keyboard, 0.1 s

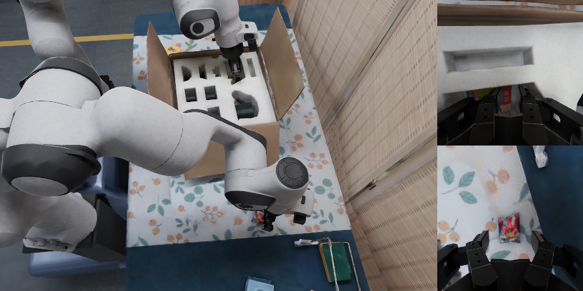R 149 893 227, 0 100 0, -26 0 -96, 58. L 70 837 690, 22 96 -20, 5 -21 -98, 22. Camera 971, 0 89 45, 100 0 0

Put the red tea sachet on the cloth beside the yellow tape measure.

L> w2 i1 z3
